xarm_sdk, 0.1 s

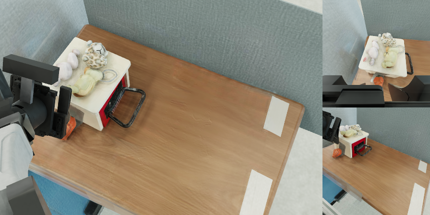R 251 205 97, 75 12 -65, 15 -99 -2, 64. Camera 1 -162 846, 43 20 -88, 43 -90 0
arm.set_servo_cartesian([250.7, 205.2, 97.4, -178.2, -49.5, 7.0])
arm.set_gripper_position(733)

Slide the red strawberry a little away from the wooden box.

arm.set_servo_cartesian([233.6, 195.2, 102.5, -181.6, -47.0, 8.9])
arm.set_gripper_position(729)
